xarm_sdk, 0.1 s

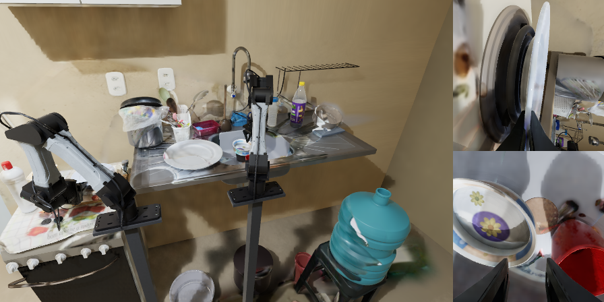R 412 -370 8, 12 10 -99, -88 -45 -15, 36. L 300 436 -20, 89 -37 -26, 24 -9 97, 4. Camera -638 75 608, 83 -24 -50, -28 -96 0
right.set_servo_cartesian([412.1, -369.5, 8.1, -171.5, 1.9, -62.9])
right.set_gripper_position(315)
left.set_servo_cartesian([299.6, 436.1, -20.3, 105.0, 0.6, 67.4])
left.set_gripper_position(33)

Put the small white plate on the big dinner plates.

right.set_servo_cartesian([412.1, -369.5, 8.0, -171.5, 2.0, -62.9])
left.set_servo_cartesian([299.4, 437.2, -15.7, 104.7, 0.0, 67.4])
left.set_gripper_position(0)
